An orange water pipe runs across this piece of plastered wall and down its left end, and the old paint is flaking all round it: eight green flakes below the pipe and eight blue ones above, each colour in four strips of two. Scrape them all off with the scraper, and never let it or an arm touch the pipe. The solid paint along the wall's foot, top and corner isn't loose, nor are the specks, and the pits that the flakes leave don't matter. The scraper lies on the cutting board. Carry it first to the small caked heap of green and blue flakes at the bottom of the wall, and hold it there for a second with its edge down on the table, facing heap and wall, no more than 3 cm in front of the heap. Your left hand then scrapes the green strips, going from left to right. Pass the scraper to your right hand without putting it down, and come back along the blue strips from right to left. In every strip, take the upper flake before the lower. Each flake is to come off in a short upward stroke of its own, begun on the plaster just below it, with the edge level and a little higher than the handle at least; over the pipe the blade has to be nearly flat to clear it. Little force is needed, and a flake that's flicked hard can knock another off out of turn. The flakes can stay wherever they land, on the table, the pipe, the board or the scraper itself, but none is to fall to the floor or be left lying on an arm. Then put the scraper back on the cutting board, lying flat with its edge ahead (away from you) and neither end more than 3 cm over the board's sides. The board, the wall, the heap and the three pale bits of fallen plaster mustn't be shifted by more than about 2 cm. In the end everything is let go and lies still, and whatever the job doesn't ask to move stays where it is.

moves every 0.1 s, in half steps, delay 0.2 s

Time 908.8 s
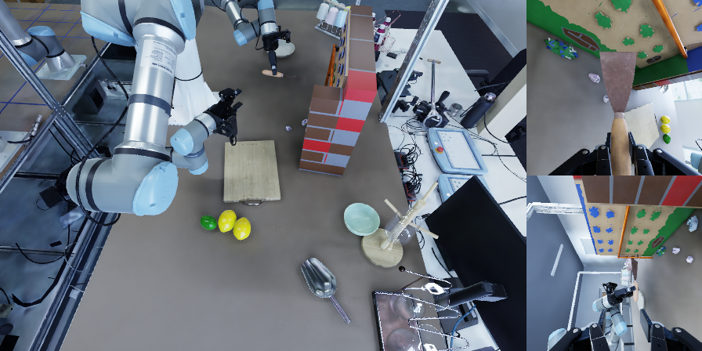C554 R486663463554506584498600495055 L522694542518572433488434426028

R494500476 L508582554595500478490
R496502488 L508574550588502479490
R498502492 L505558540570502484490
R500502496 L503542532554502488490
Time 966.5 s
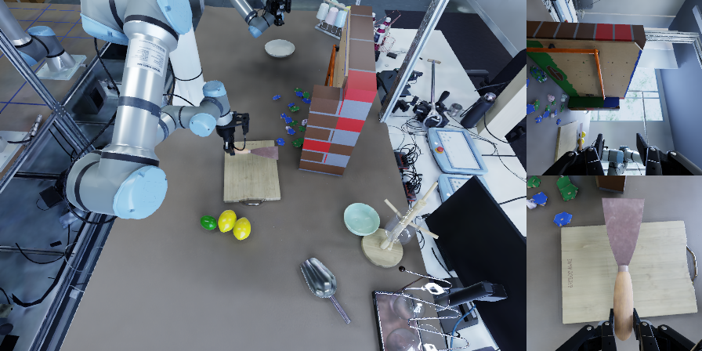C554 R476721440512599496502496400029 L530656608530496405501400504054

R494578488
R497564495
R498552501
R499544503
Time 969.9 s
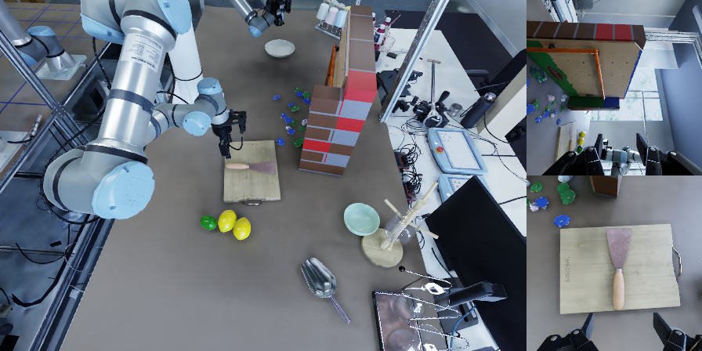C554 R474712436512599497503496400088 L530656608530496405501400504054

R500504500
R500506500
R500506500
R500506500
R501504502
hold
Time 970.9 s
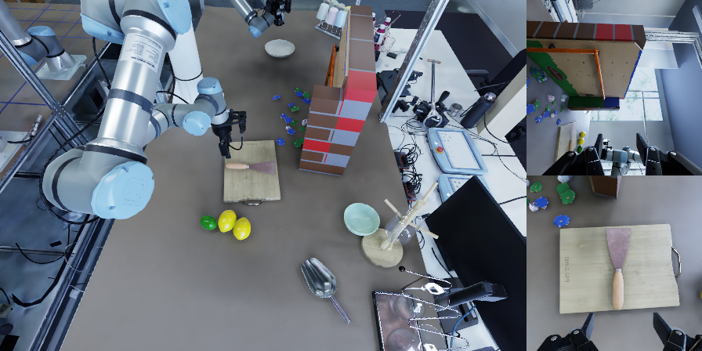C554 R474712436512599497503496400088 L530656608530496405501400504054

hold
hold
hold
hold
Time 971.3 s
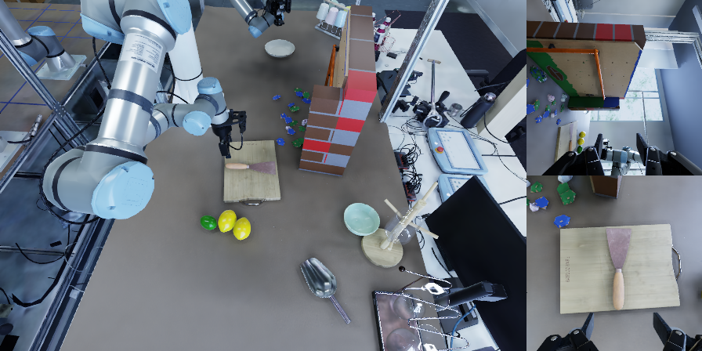C554 R474712436512599497503496400088 L530656608530496405501400504054

hold
hold
hold
hold
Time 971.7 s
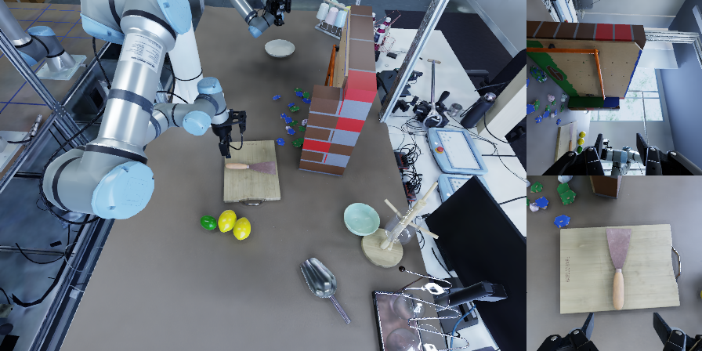C554 R474712436512599497503496400088 L530656608530496405501400504054

hold
hold
hold
hold
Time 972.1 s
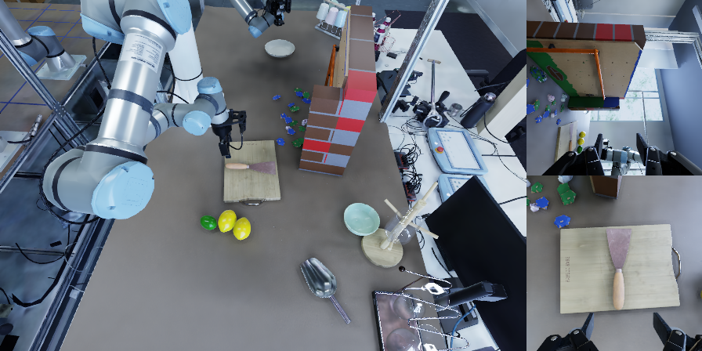C554 R474711436512599497503496400088 L530656608530496405501400504054

done
